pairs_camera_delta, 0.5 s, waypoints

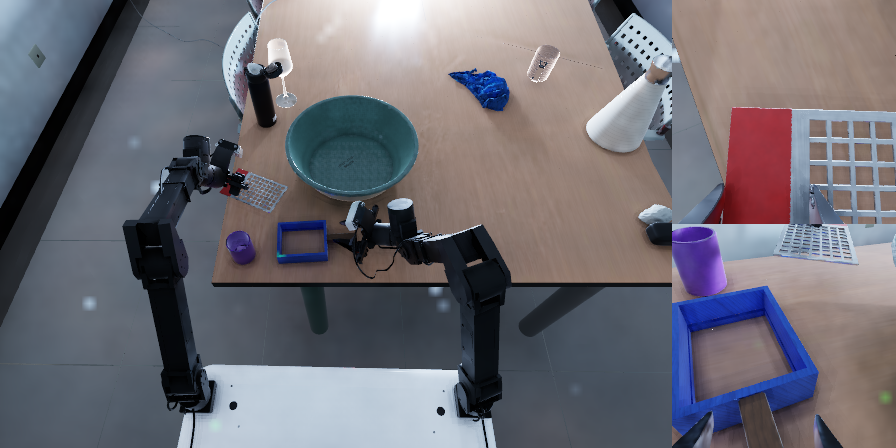R 15 21 1059, -88 -5 47, 31 -81 50, 52. L -290 -122 1135, 27 -1 96, 90 36 -24, 46. Camera 980, -2 -52 -85

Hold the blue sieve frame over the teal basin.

R: position x=-13 y=+21 z=+37 rotation rx=+0.9 ry=-7.7 rz=-12.3 grip=-1 | L: position x=+0 y=+0 z=+0 rotation rx=+0.0 ry=+0.0 rz=+0.1 grip=-18
